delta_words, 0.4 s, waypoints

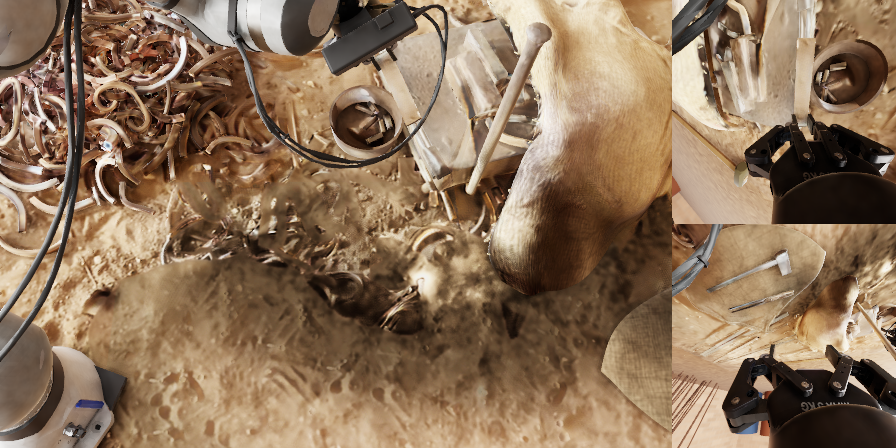R 531 513 188, 17 87 47, -95 1 33, 88. L 93 819 631, 41 91 10, -85 42 -31, 23. Camera 907, 2 92 39, 100 -2 0

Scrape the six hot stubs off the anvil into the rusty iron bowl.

L right 43 down 6 away 18 tipnear 8 cw 1 tipleft 21 close 23
